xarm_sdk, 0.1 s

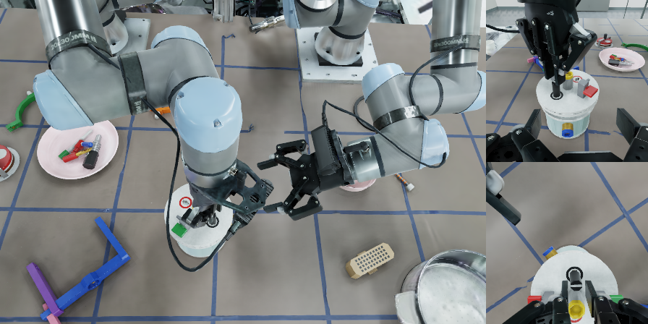R 624 -8 179, 0 -1 -100, 82 -57 0, 24. L 580 85 192, 9 -89 -44, -99 -10 1, 88. Camera 876 14 801, -50 5 -86, 1 100 5
right.set_servo_cartesian([624.5, -8.2, 178.6, 179.9, 0.4, 55.4])
right.set_gripper_position(228)
left.set_servo_cartesian([580.3, 84.6, 191.7, 178.6, -63.8, -82.9])
left.set_gripper_position(850)

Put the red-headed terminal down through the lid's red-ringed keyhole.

right.set_servo_cartesian([623.5, -7.5, 180.7, 179.8, 0.3, 55.7])
